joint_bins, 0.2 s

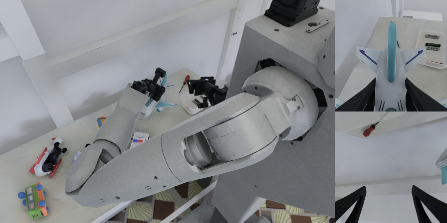R joints -34 -48 84 121 123 -20 82, 477 -116 173, 95 -15 -29, 21 96 19, 74. L joints 37 46 -63 -100 30 25 25, 560 31 129, 32 -71 -63, -94 -31 -12, 42. Camera -145 481 945, 53 -37 -76, -58 -82 0

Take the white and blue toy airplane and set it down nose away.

130 126 126 129 128 128 127 216 138 131 117 127 98 112 167 80
